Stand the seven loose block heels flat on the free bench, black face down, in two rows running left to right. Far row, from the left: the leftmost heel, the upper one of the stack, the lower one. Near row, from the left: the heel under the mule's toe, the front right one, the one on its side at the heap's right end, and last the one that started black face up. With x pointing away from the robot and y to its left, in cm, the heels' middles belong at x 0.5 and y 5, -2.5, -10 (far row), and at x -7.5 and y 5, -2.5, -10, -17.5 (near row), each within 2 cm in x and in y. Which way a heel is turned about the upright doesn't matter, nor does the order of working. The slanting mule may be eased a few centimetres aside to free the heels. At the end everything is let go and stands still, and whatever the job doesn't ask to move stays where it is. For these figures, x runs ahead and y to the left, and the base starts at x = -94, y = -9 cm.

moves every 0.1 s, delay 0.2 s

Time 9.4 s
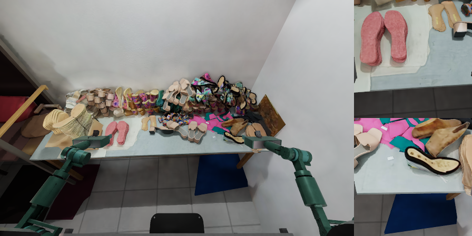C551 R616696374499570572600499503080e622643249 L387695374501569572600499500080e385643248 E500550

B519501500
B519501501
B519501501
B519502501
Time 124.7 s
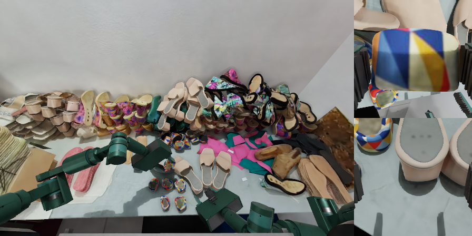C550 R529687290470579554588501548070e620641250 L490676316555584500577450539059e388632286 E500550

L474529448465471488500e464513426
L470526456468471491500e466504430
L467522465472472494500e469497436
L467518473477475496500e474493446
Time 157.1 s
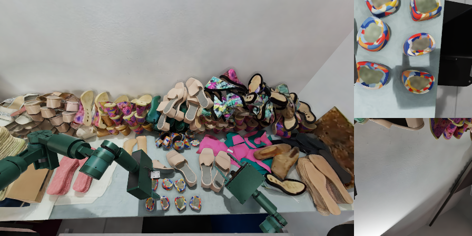C550 R552663320434482573426531440080e606636210 L476666293536593489510485402079e383608315 E500550

L497500501
hold
hold
hold
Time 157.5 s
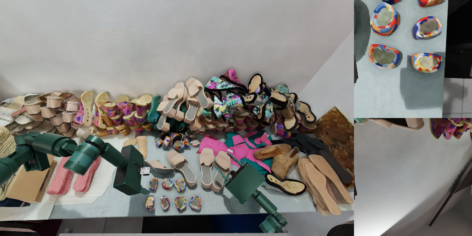C550 R552663320434482573426531440080e606636210 L469663295536593490508487401079e375608313 E500550

hold
hold
hold
hold
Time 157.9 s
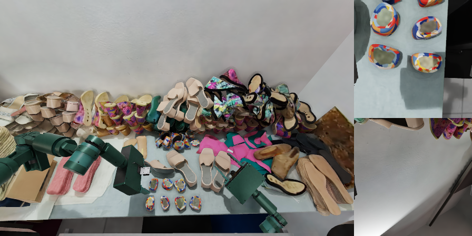C550 R552663320434482573426531440080e606636210 L469663295536593490508487401079e375608313 E500550

hold
hold
hold
hold
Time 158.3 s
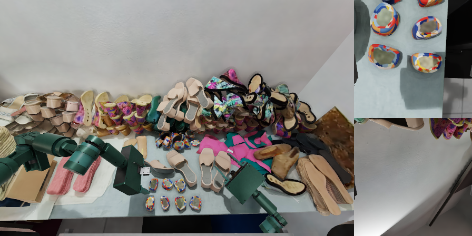C550 R552663320434482573426531440080e606636210 L469663295536593490508487401079e375608313 E500550

hold
hold
hold
hold
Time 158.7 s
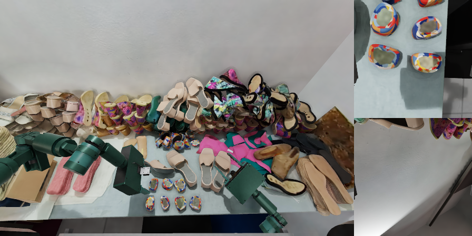C550 R552663320434482573426531440080e606636210 L469663295536593490508487401079e375608313 E500550

done
